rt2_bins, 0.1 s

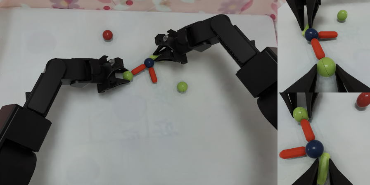R 501 -42 24, -5 67 -74, 100 7 -1, 18. L 441 68 20, 6 -83 -55, -100 -7 1, 33. Camera 201 100 790, 23 -9 -97, -8 -99 7

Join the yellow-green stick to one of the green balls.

0 123 128 134 127 127 114 240 127 126 128 128 128 128 196
